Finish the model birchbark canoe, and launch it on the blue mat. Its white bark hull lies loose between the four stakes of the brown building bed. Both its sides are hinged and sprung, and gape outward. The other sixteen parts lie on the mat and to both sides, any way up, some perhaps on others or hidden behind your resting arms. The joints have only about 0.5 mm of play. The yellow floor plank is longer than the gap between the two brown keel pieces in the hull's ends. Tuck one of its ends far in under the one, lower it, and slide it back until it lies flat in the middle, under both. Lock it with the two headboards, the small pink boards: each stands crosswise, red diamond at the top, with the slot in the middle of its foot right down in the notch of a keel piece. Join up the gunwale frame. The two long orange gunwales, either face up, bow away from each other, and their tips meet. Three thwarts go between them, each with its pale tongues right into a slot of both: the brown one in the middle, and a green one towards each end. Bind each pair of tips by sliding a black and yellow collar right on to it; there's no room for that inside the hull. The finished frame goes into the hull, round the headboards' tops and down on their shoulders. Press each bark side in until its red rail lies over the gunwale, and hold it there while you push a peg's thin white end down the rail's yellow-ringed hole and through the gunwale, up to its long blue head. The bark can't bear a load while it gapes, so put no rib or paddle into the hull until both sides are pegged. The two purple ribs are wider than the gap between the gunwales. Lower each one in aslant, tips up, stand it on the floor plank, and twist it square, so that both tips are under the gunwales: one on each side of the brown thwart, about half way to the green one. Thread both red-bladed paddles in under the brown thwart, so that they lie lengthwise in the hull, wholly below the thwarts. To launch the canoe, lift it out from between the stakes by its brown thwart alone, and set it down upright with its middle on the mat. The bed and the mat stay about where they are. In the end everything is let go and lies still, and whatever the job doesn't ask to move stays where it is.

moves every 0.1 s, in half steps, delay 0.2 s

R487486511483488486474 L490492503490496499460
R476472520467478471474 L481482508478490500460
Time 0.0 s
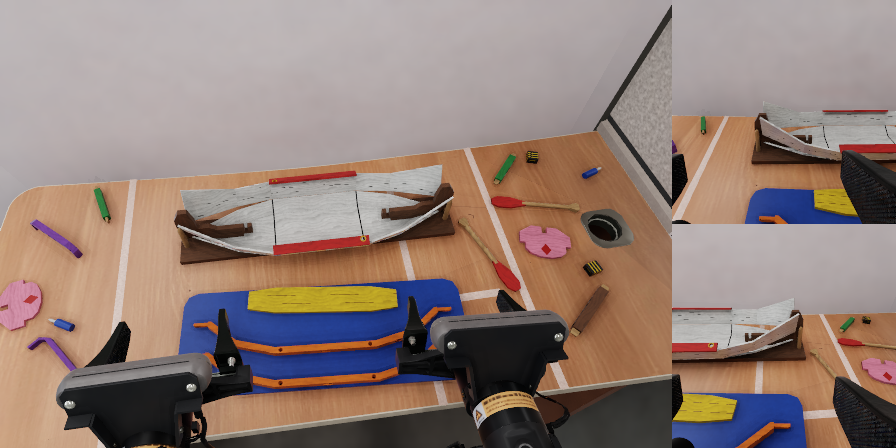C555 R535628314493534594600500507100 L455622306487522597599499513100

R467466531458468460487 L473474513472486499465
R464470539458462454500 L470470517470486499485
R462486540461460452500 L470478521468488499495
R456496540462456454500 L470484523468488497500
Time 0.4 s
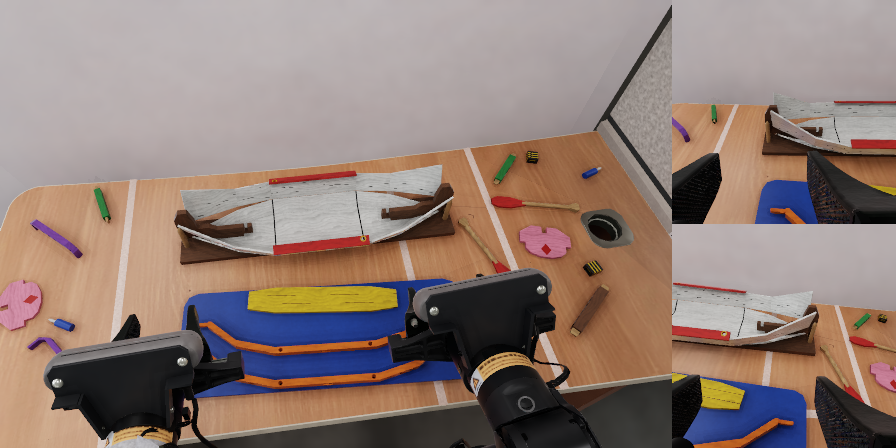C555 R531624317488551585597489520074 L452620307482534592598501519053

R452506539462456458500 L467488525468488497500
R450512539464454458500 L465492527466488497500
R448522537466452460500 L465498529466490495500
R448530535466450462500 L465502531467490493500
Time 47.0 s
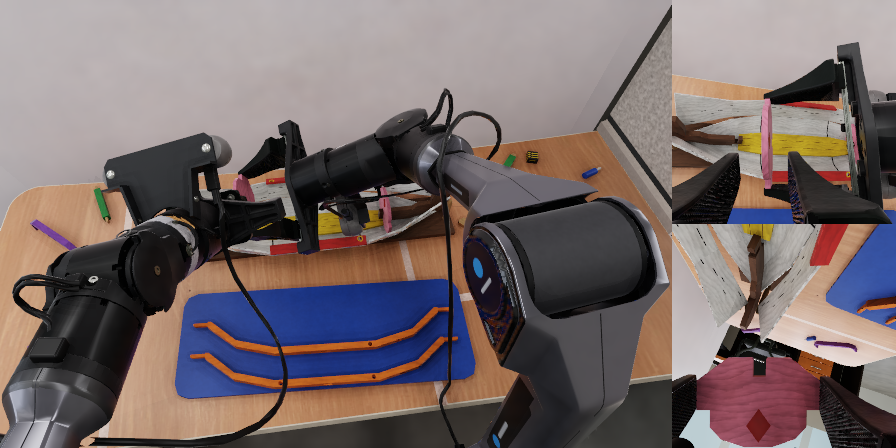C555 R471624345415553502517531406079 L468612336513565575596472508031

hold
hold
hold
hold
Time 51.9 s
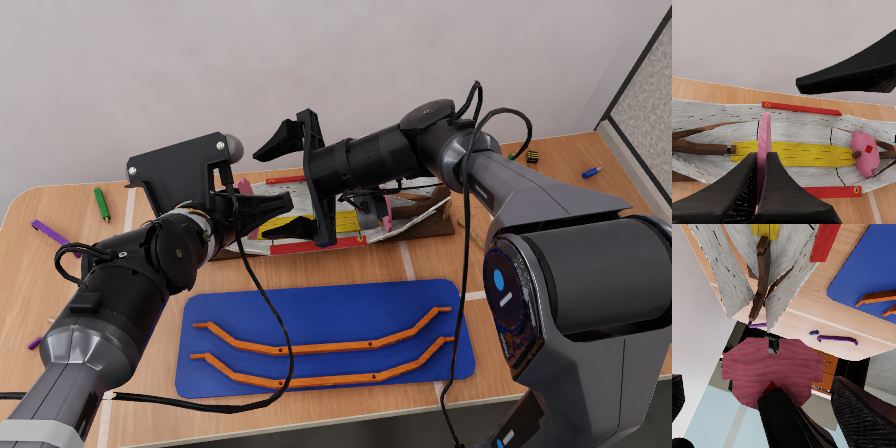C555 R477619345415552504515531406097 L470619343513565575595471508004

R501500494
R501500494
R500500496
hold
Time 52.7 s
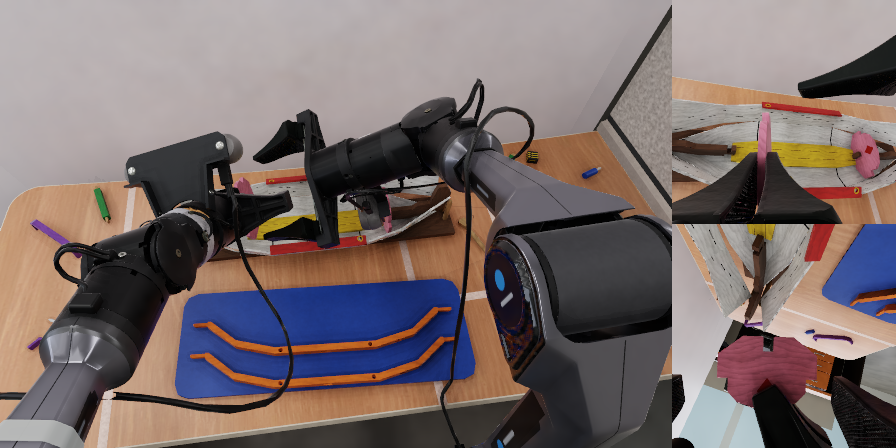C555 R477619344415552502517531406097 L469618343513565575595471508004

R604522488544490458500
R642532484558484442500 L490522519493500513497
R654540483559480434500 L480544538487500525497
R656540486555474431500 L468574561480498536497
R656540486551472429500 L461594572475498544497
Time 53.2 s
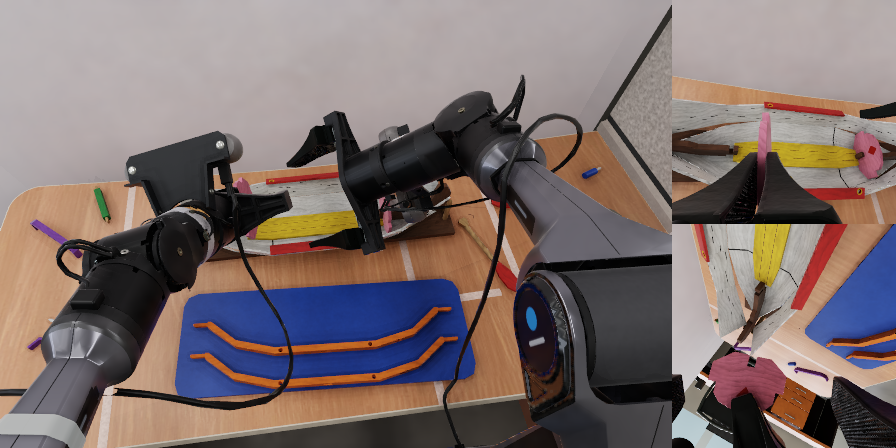C555 R493620342427568511531546417097 L468620344511566574596474509004

R658540484546466426500 L470594559480500536497
R658538484542464424500 L480588542487500525497
R660538484534460423500 L492554521495502514497
R660536484530458421500 L501526512
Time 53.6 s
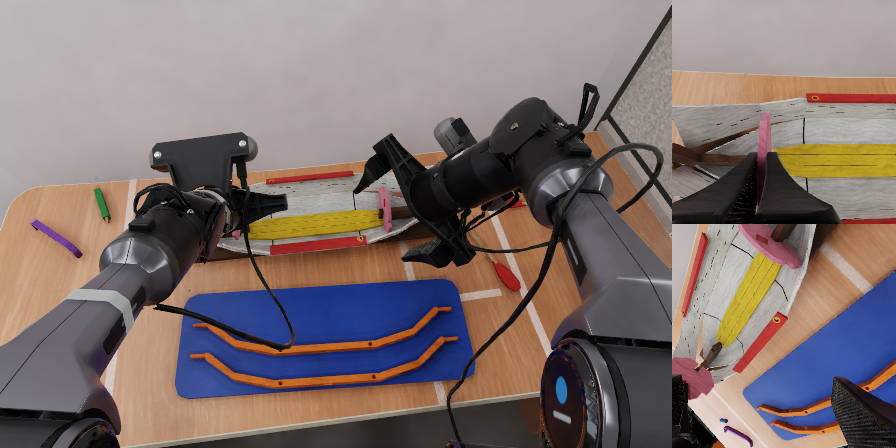C555 R518625338454586522562549439097 L462635354495576565599496513004

R662536484522456420500 L504512502
R662536484516454419500 L504510498
R640536486509458429500 L504510498
R620536490506462438500 L504510498
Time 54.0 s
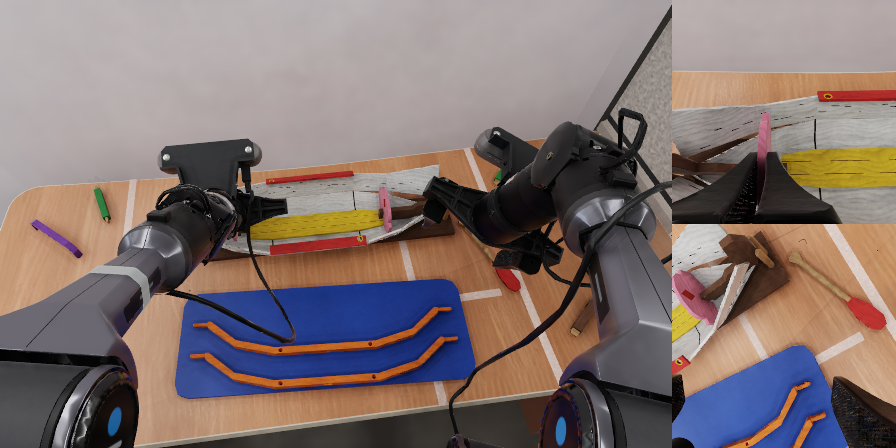C555 R544630335487595529590524463097 L461639356492576565599499512004

R573524497504476462500 L502508498
R536512502504486480500 L500506498
R514506505503494492500 L500504498
R506506505502496496500 L500504498
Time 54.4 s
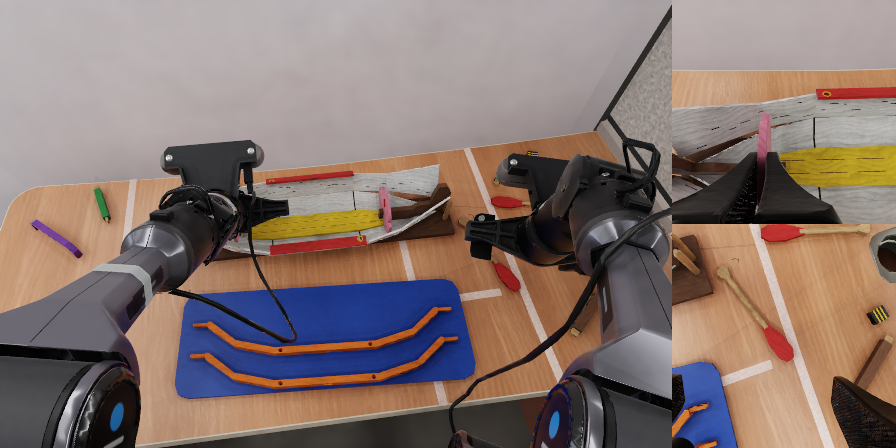C555 R561635333509595531598497480097 L461639356493576564599500512004

R504506504
R504506504
R504504502
R502504502
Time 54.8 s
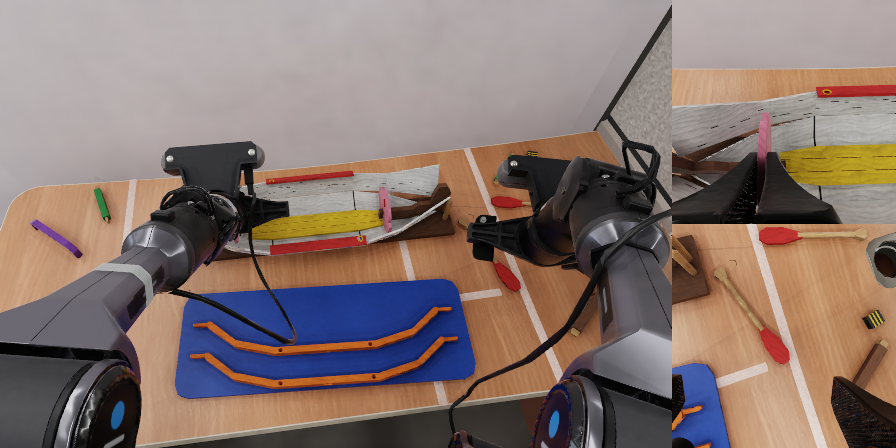C555 R561635333510594532598496481097 L461640356492576564599500511004

hold
hold
hold
L500506500
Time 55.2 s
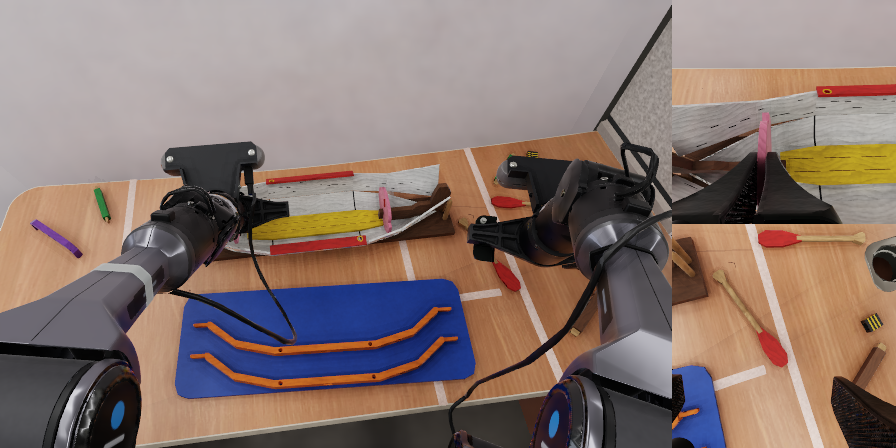C555 R562635333511594533598495482097 L461640356492577564599500512004

L498512498500498498497
L498516498
L498512500
L496510502
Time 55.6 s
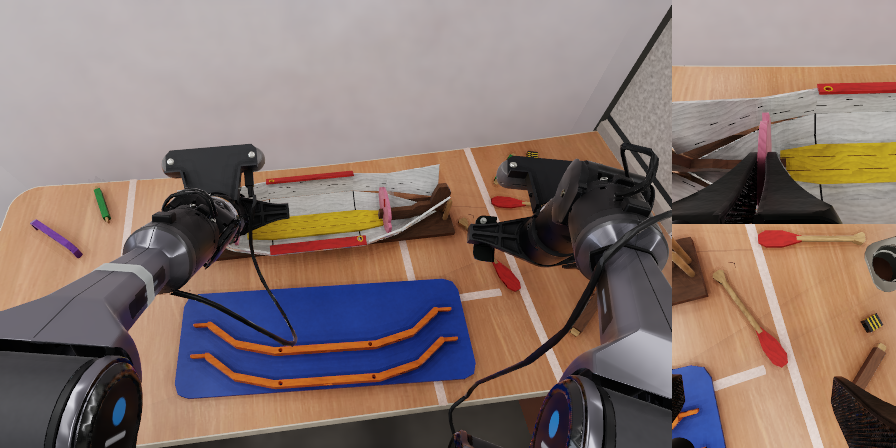C555 R562636333511594533598495482097 L461641355492577564599500512004

L496508504
L494506503
L493506505
L493506507494496499497
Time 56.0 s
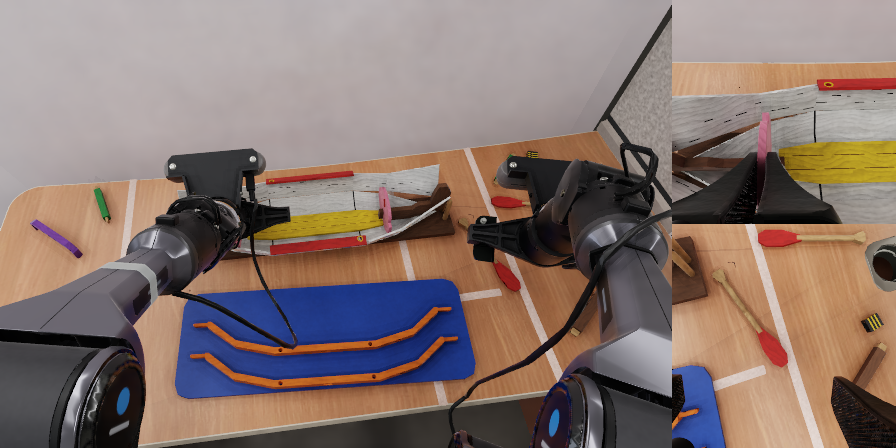C555 R562636333511594532598495482097 L462643356493576564599499512004

L491506509490496499497
L491506511478498500497
L491500513468498497497
L500500500500500500497
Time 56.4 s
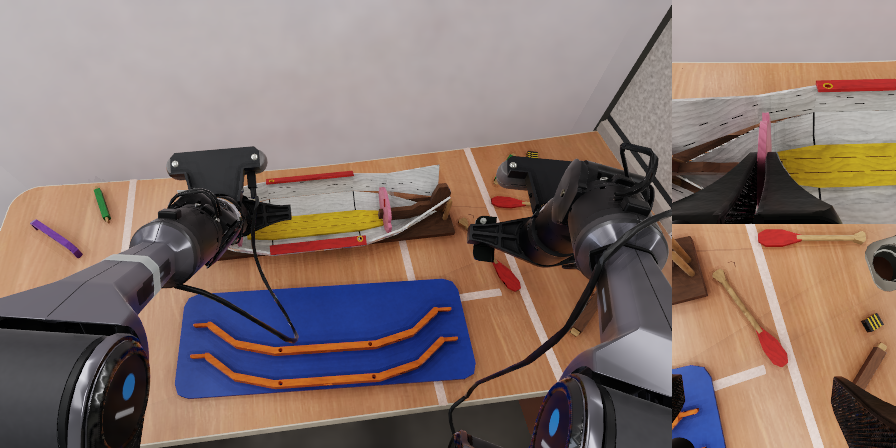C555 R562636333511594532598495482097 L462644357493578562599500511004

L500500500500500500497
hold
L500496502
hold
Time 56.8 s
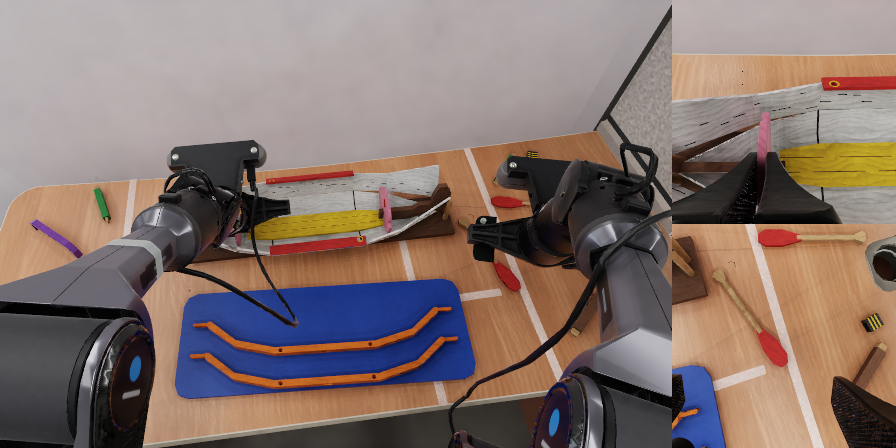C555 R562636333511594532598495482097 L461644357493582557599500512004

hold
hold
L504498504493498509497
L508500505486498519497
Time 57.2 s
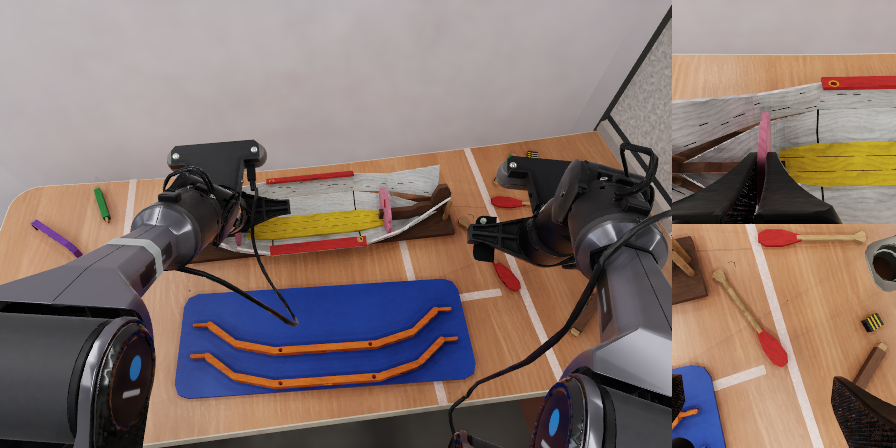C555 R562636333511594532598495482097 L462644357493582557599500512004

L510500505486498519497
L508500505484498522497
L506500505481496528497
L504502502487496527497
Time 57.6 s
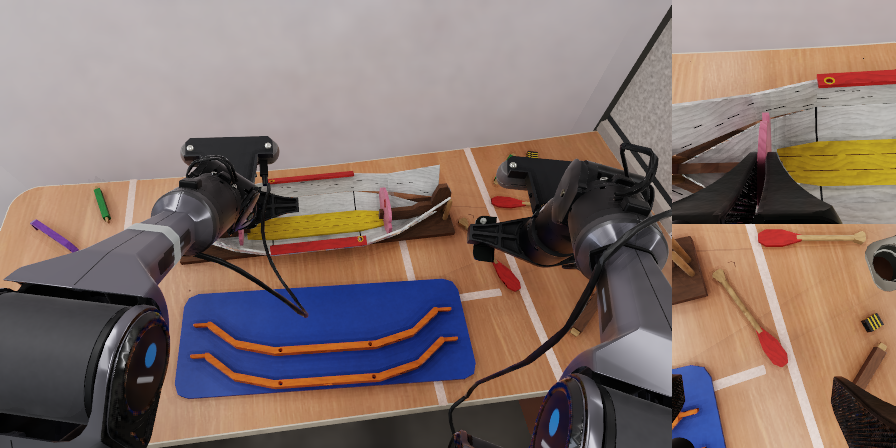C555 R562636333511594532598495482097 L463644358486585551599509512004

L500504500491496525497
L498508500496498516497
L496510500499498508497
L496510502
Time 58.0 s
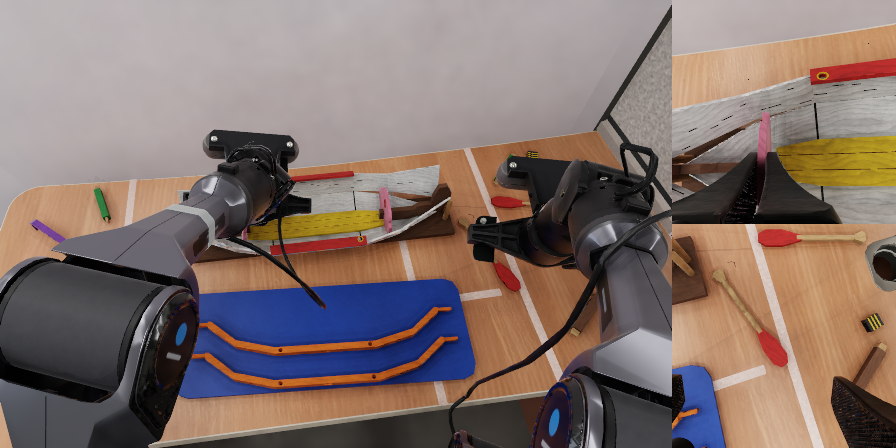C555 R562636333511594532598495482097 L465645359475586545597523511004

L496514500
L496514500
L500500500
hold
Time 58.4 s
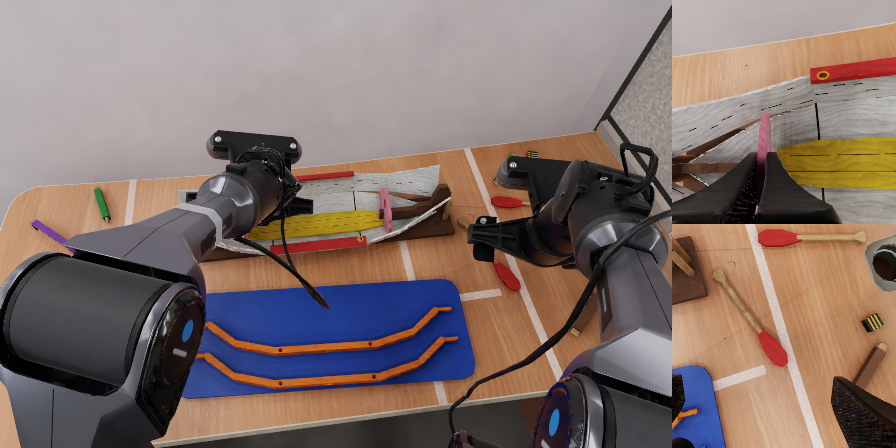C555 R562636333511594532598495482097 L465646359473585546596525512004

hold
hold
L502502500
L506502501
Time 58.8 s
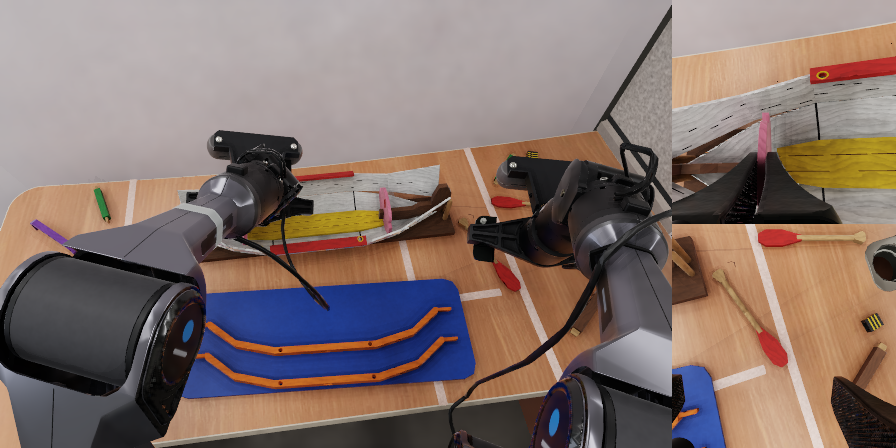C555 R562636333511594532598495482097 L465646359473585546596525511004

L512502501
L518502502
L516502500
L510504499
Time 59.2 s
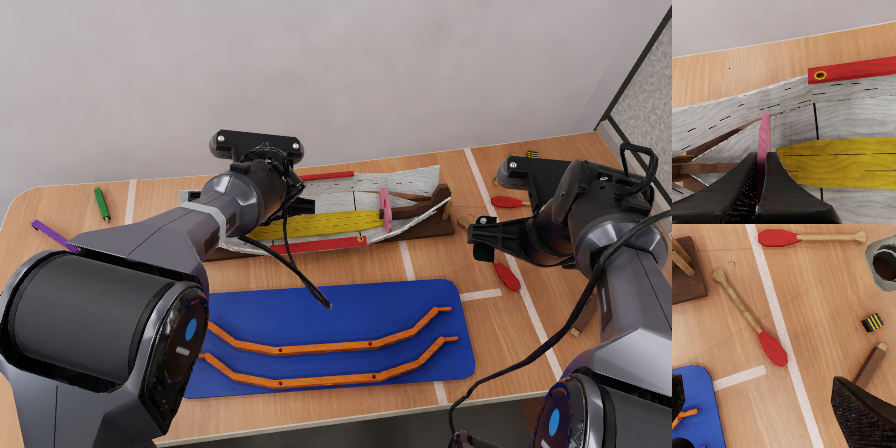C555 R562636333511594532598495482097 L466646359472585545596526511004

L504504498
L498504500
L496506500
L490506497503498490497
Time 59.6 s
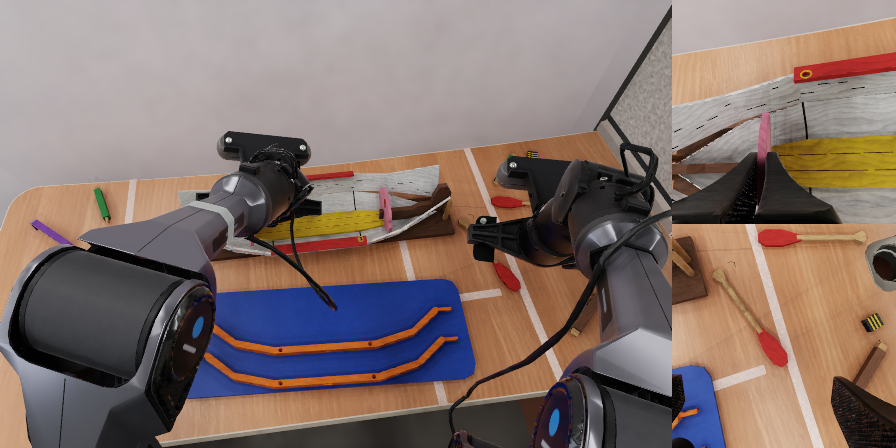C555 R562636333511594532598495482097 L468646359473585545596525511004

L486504497504498480497
L486502497504500482497
L484500496504500478497
L482502496504500476497
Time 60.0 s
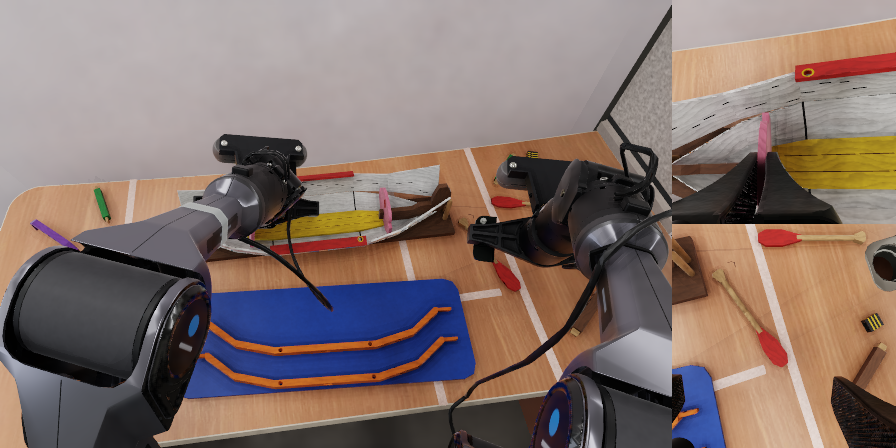C555 R562636333511594532598495482097 L467647359477586545597520511004

L480502496505500474497
L478504496504498476497
L476504496504498480497
L474506495504500482497
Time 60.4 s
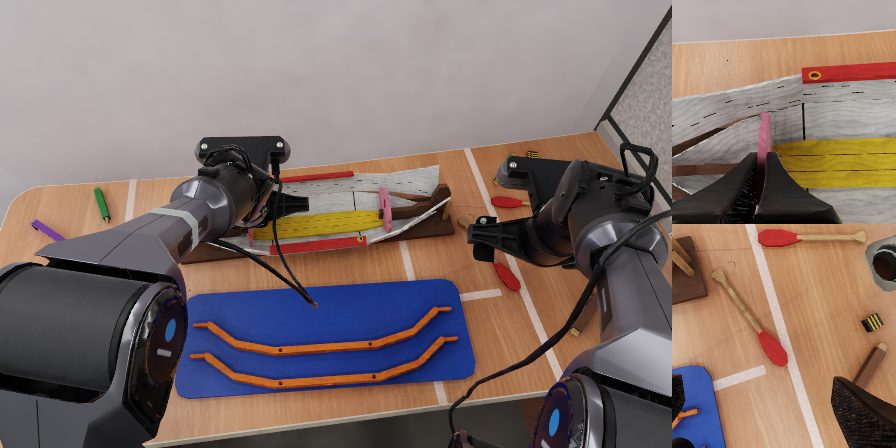C555 R562636333511594532598495482097 L466647359489587547599507512004

L478510498501500492497
L482514498500500502497
L486516497
L486516497
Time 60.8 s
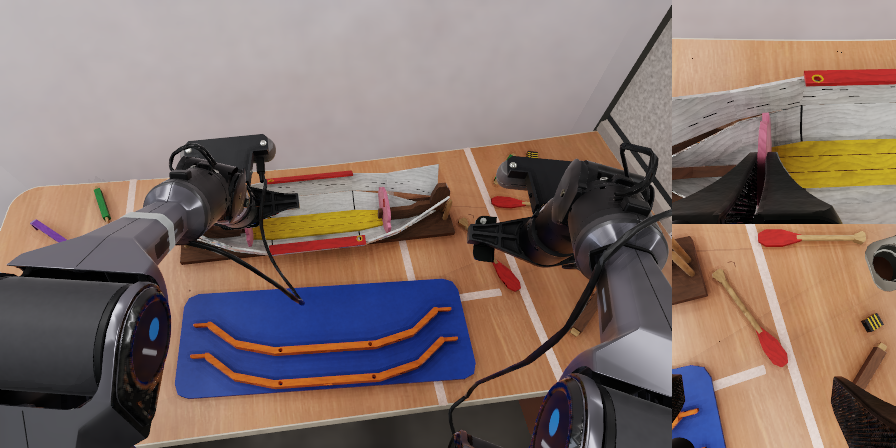C555 R562636333511594532598495482097 L465647359497587549599497511004

L486516495
L484516494
L484516494
L486516495
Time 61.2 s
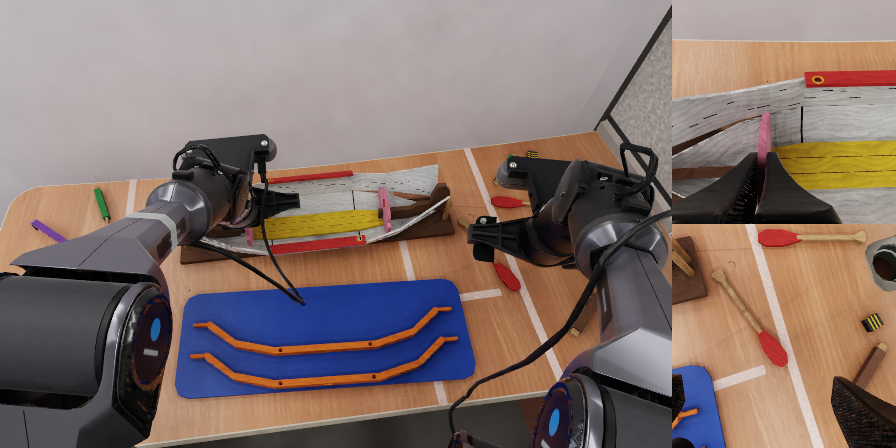C555 R562636333511594532598495482097 L465647359496587549599498511004

L486516495
L486516495
L486516495
L486516495
L490512495497498506497
L494510495495498510497
L501508494495498512497
L501506494495498512497
L493508493496498496497
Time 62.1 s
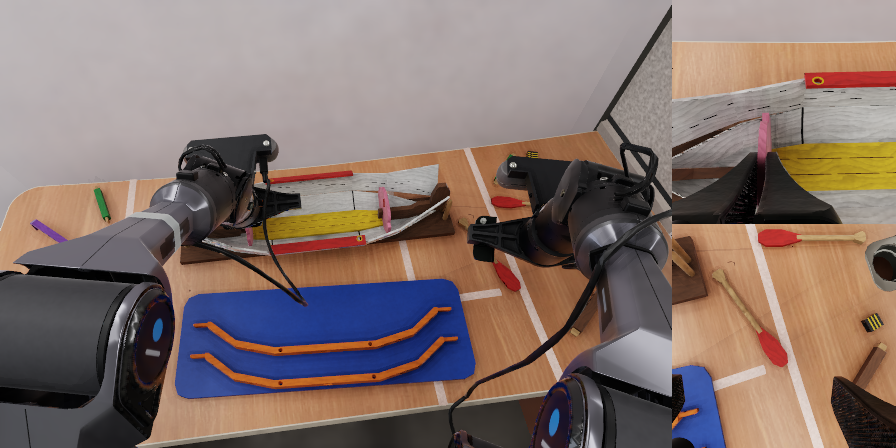C555 R562636333511594532598495482097 L465647360494587549599500512004

L486510495500498482497
L488510495500498482497
L495514493499498494497
L501518492497498508497
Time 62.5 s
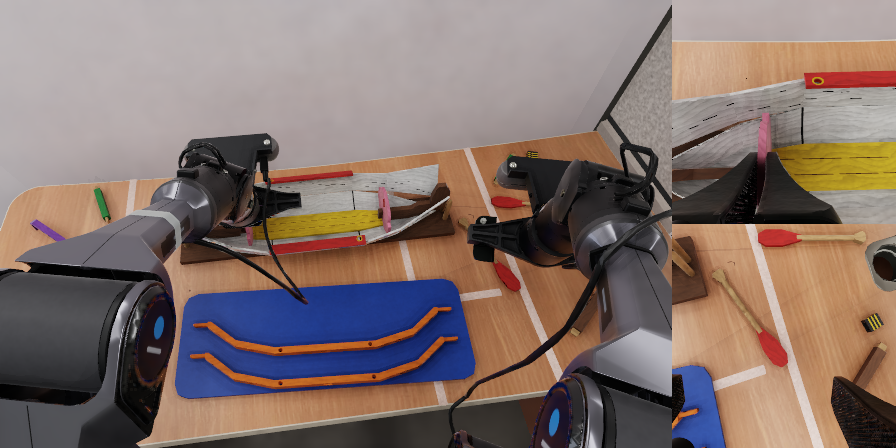C555 R562636333511594532598495482097 L465647360496587549599498512004

L499520492497498508497
L497520492497500506497
L495520491
L497520492
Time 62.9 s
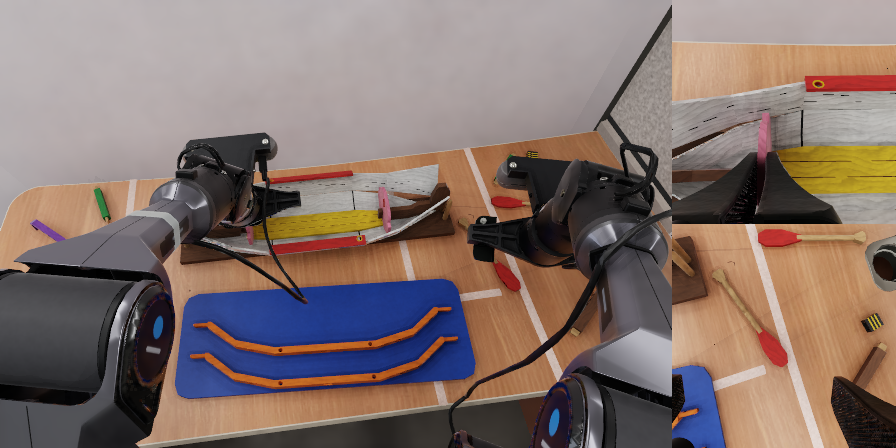C555 R562636333511594532598495482097 L465647360495587550599499513004

L497520492
L497520492
L495520491
L495520491
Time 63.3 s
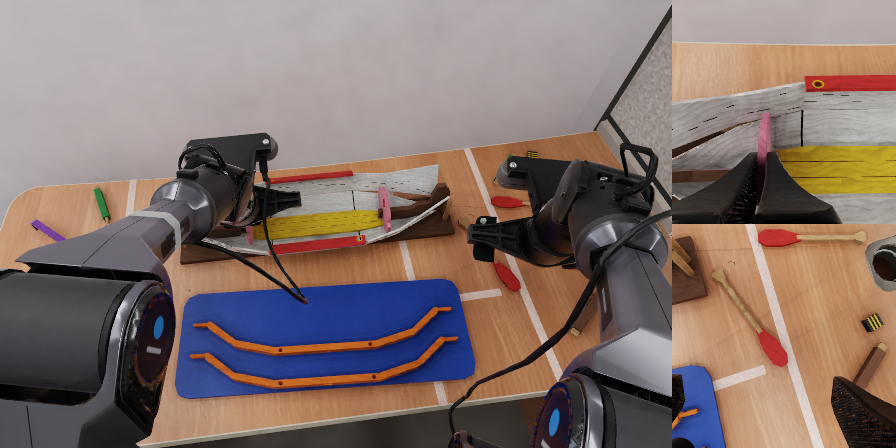C555 R562636333511594532598495482097 L465647360495587550599499513004

L495520491
L497520492
L499516490495500506497
L501510490495500508497
L503506488493500511497
L501506488493500509497
L495510489497498494497
L487512493500498480497
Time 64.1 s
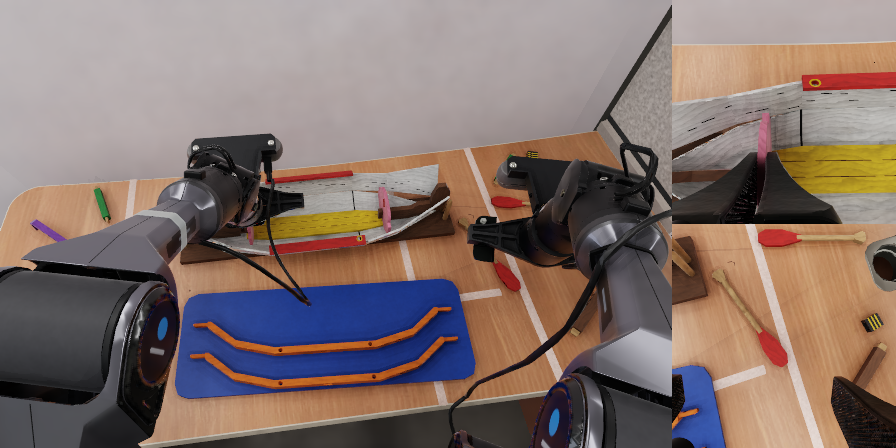C555 R562636333511594532598495482097 L466647360492587549599503512004

L489510493500498480497
L495514493499498494497
L501520492497498508497
L501520492497500508497
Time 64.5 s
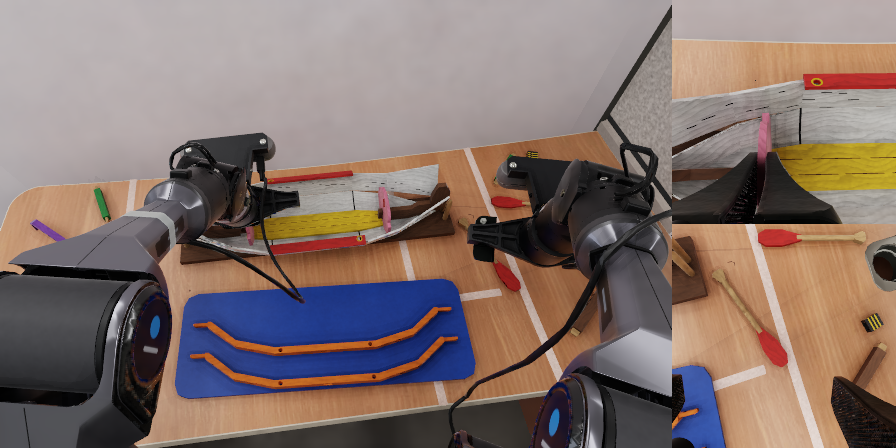C555 R562636333511594532598495482097 L465647360498587549599496512004

L499522492497500506497
L497522492
L499520490
L497520490
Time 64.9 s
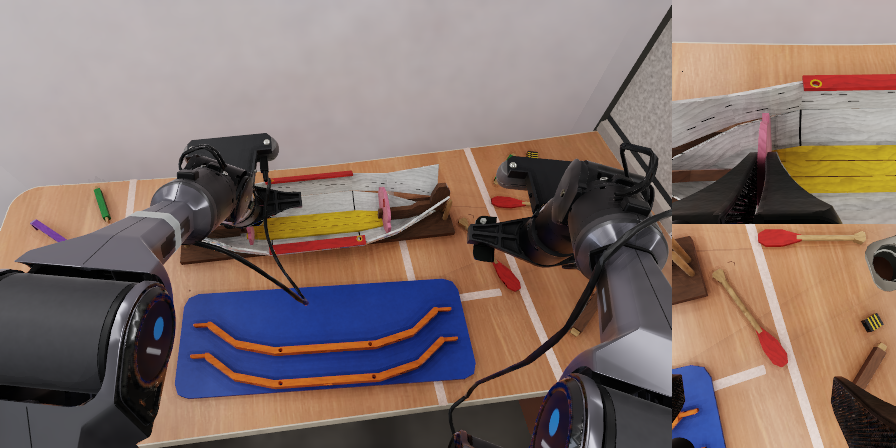C555 R562636333511594532598495482097 L466647360495587550599499512004

L497522490
L497522492
L497522490
L497520490
L497522490
L499516490494500503497
L501510490493500507497
L503506490493500511497
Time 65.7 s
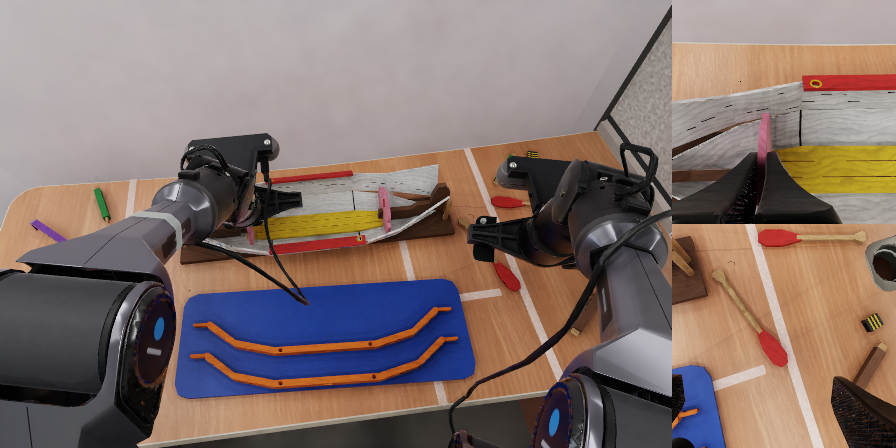C555 R562636333511594532598495482097 L466647360494586550599499512004

L501506490493498509497
L495508489497498494497
L487510493500498480497
L489510493500500480497
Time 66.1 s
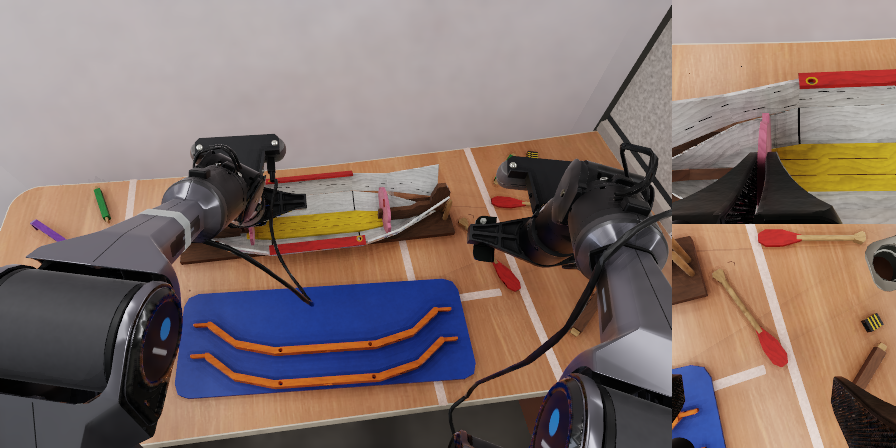C555 R562636333511594532598495482097 L466647360491587549599503512004

L497514492499500494497
L501518490497498506497
L501520490497498508497
L501522492497498506497
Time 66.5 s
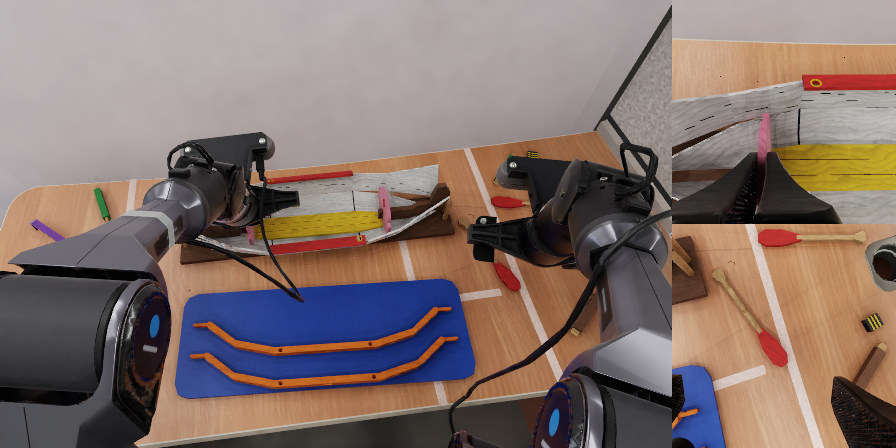C555 R562636333511594532598495482097 L465647360498587549599495512004

L499520492
L499520492
L499520492
L499520492
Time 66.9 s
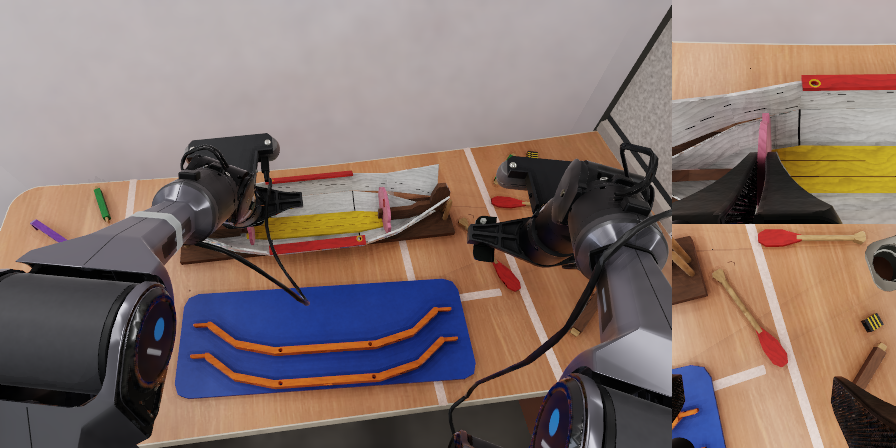C555 R562636333511594532598495482097 L466647360495586550599499513004

L499520492
L499520492
L497520492
L499520492
L501514490496500504497
L501510490493500507497
L503506490493500511497
L497508490496500498497
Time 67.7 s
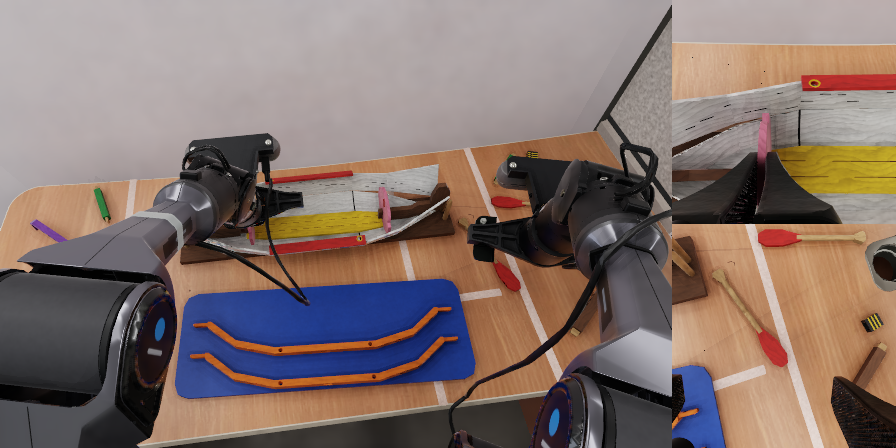C555 R562636333511594532598495482097 L466647360494586550599500513004

L491512491498498482497
L491510493500500482497
L497514492499498494497
L501518490495498508497
